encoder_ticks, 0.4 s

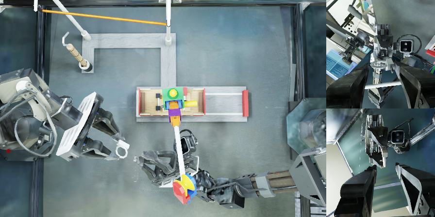R joints 23 29 20 47 -89 97, -65 63 253, 46 78 42, -39 60 -70, 29. L joints 20 -23 30 126 -64 31, -40 113 285, -54 -60 -58, 79 -13 -60, 37. Camera -3 4 857, 8 2 -100, 1 -100 -2
2313,2380,2272,2587,1030,3152,29,2274,1790,2394,3485,1322,2406,37

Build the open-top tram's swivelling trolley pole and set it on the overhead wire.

2304,2383,2248,2589,1048,3147,29,2274,1790,2394,3485,1322,2406,0
